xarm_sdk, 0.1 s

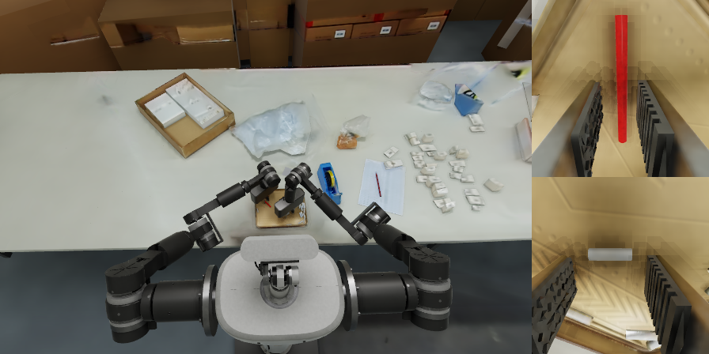R 459 -80 30, -1 0 -100, 57 -82 0, 39. L 536 28 30, 0 0 -100, 64 -77 -1, 19. Camera -161 20 1320, 54 0 -84, -3 -100 -2
right.set_servo_cartesian([458.6, -79.8, 30.5, -179.9, 0.4, 34.9])
right.set_gripper_position(419)
left.set_servo_cartesian([536.5, 28.4, 29.9, -179.7, 0.0, 39.7])
left.set_gripper_position(207)

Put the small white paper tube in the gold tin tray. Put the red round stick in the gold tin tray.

right.set_servo_cartesian([459.7, -79.7, 42.0, -179.7, -0.2, 34.7])
right.set_gripper_position(440)
left.set_servo_cartesian([537.5, 28.0, 40.7, -179.8, 0.1, 39.9])
left.set_gripper_position(228)
